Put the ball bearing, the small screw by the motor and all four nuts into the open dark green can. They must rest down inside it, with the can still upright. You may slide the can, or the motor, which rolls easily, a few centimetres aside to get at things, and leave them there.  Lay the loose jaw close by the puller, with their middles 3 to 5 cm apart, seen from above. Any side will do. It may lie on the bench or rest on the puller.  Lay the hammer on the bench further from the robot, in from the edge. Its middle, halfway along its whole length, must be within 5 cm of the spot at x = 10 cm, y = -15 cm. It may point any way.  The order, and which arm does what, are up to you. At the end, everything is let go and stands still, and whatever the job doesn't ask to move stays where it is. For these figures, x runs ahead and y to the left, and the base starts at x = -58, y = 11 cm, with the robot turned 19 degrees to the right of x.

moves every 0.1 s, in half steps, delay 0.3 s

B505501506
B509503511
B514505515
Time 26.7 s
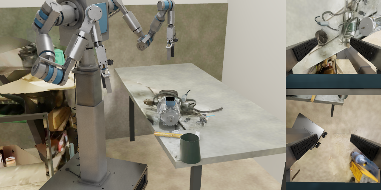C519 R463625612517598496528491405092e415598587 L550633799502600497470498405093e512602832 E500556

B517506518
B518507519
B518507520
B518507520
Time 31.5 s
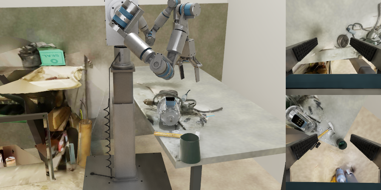C519 R564625651517598503565491425092e528598609 L565633858503600498512498401093e517602871 E500556

R499534508498514502500
R498568516496528504500
R496596524495538506500
R493614527495544508500e461538510
R491620529495546508500e462536514
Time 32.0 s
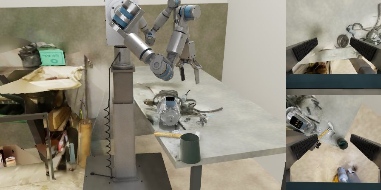C519 R564632653516599500557490418092e526601610 L565633858503600498512498401093e517602871 E500556

R493620527493546505500
R491620527493546507500
R491618529493546507500
R493618529493546507500
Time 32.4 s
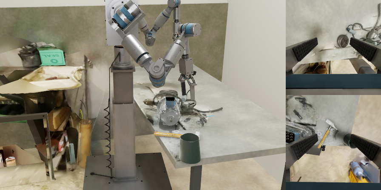C519 R563657659510599491524489404092e519610615 L565633858503600498512498401093e517602871 E500556

R493618531495544508500
R493592525495536506500
R494568518498526504500
R499534512500512502500
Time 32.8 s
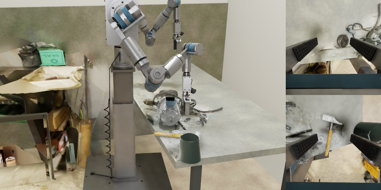C519 R561683665499599485489485402092e513618625 L565633858503600498512498401093e517602871 E500556

R498506502
R500500500
hold
hold
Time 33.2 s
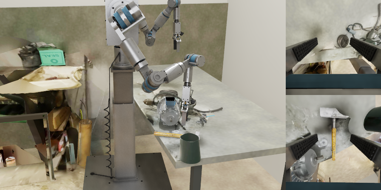C519 R560692667495599484477483404092e511621630 L565633858503600498512498401093e517602871 E500556

R502524496500500500460
R505550492500500500460
R503556490500500500460
R501554490500500500476
R499546492500500500493
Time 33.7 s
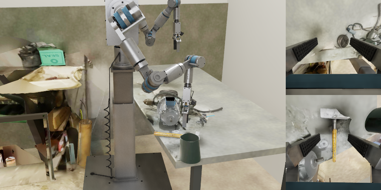C519 R561697667496599484477483404062e510621630 L565633858503600498512498401093e517602871 E500556

R499542494
R498524496500500500462
R500504500500500500462
R500500500500498500475
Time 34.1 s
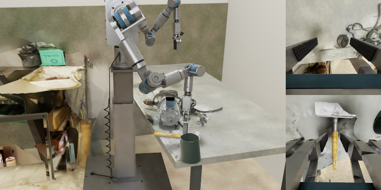C519 R562707665496599484477483404038e507622629 L565633858503600498512498401093e517602871 E500556

R500500500500500500480
R500500500500500500480
R500500500500500500480
hold
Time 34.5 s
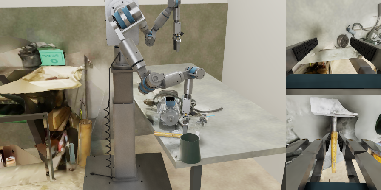C519 R561708664495598483478483404021e509622630 L565633858503600498512498401093e517602871 E500556

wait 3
R523474506500494498490
R547448511500488498490
R588464521500480500490
R621486532500472500490
R633494535500472500490
R633496535500474500490
R606504528500478498490
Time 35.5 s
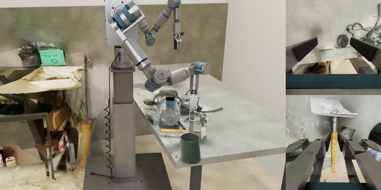C519 R577703668497598483493483402021e519618635 L566633858503600498512498401093e517602871 E500556

R580514522500480498490
R539528512500490500490
R510534505
R500522502
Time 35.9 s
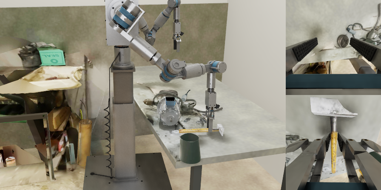C519 R601705674501598483512483402021e534612646 L565633858503600498512498401093e517602871 E500556

R500506500
R500502500500500500516
R500500500500500500516
R502500500500500500514
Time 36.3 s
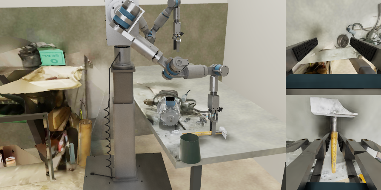C519 R602708675501598483512483402021e536610649 L565633858503600498512498401093e517602871 E500556

hold
hold
hold
hold
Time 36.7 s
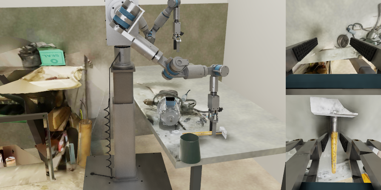C519 R602709675501598483512483402035e536610649 L565633858503600498512498401093e517602871 E500556

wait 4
R479468506
R459436512
R427450511504534496500
R402472510511570495500
R385498506513578495513
R375514505513580495513
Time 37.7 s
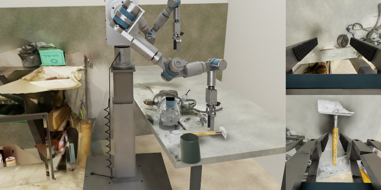C519 R594699678502599485499485401035e530613645 L565633858503600498513498401093e517602871 E500556

R369520503513580495508
R371520503513580495500
R393516501510564497500
R419512502506548499500
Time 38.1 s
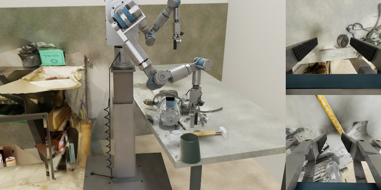C519 R569700680499600495440495420046e510623639 L565633858503600498513498401093e517602871 E500556

R458508502504524500500
R494500501
hold
hold
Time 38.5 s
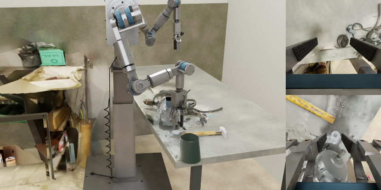C519 R551702679499600500415499448046e491627636 L566633858503600498512498401093e517602871 E500556

hold
R502518496
R507536493
R507538493
R502534498
R500520500
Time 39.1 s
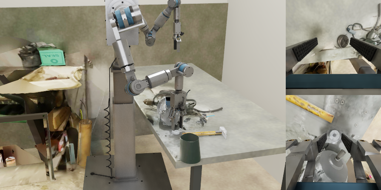C519 R552706679500600501415500448046e489627636 L566633858503600498512498401093e517602871 E500556

R500500500500500500500
R500500500
hold
hold
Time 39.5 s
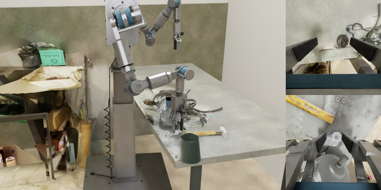C519 R553707679500600501414500448048e489627636 L566633858503600498512498401093e517602871 E500556

hold
R492498497500500500510
R483496492498498500510
R486512495498498500507
R496528498
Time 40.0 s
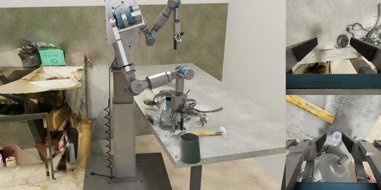C519 R552707679500600501415500448050e489627636 L566633858503600498512498401093e517602871 E500556

R500520500
R500508500
R500504500500500500460
R500502500500500500460
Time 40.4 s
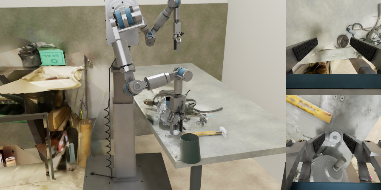C519 R551710678500600500415500448056e487627635 L566633858503600498512498401093e517602871 E500556

R500498500500500500460
R500500500500500500464
R500498500500500500464
R500498500500500500464
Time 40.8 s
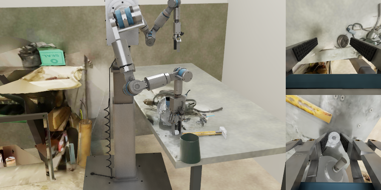C519 R551710678500600500415500448036e487627635 L566633858503600498512498401093e517602871 E500556

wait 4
R502468480
R506436462502500502490
R507414448504500502490
R510396441504500502490
R511398429504500502490
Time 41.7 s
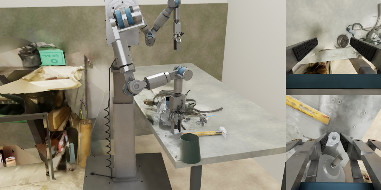C519 R550704674498600501415499448036e488626632 L566633858503600498512498401093e517602871 E500556

R514404421504502502490
R516430403504502502490
R517454387504500502490
R516478377504502502490
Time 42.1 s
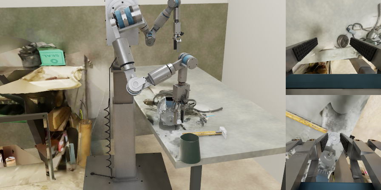C519 R552682660496600504415499448036e493622622 L566633858503600498512498401093e517602871 E500556

R519494375504502502490
R519500375504502502490
R518502377504500502490
R512512405
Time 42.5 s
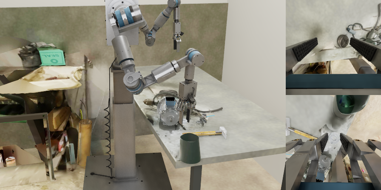C519 R557675634495600508415500447036e494615609 L565633858503600498512498401093e517602871 E500556

R509520433502502502490
R505512468
R503502492
hold
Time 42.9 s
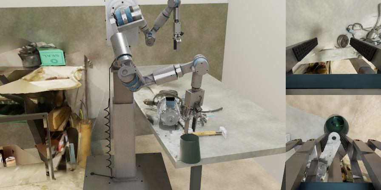C519 R560678613493599510415499447036e492609600 L565633858503600498512498401093e517602871 E500556

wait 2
R498530504
R497562508
R495576510
R495582510
